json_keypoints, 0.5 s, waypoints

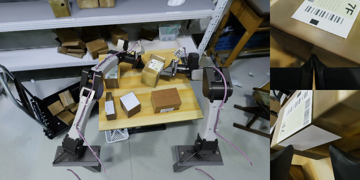R 462 -150 87, 29 95 -14, 60 -29 -75, 61. L 510 -46 88, -1 -94 -33, -100 0 4, 0. Camera -169 15 849, 55 0 -84, 0 -100 0
{"right": {"points": [427.7, -263.8, 103.7, 437.8, -138.2, 116.8, 486.3, -162.0, 56.4]}, "left": {"points": [511.4, 67.5, 127.4, 500.3, -45.8, 88.0, 520.3, -45.7, 87.3]}}

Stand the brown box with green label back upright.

{"right": {"points": [427.2, -249.9, 94.2, 433.3, -124.0, 106.6, 483.2, -146.4, 47.4]}, "left": {"points": [500.8, 58.7, 112.7, 479.3, -54.5, 77.9, 499.2, -56.0, 76.1]}}
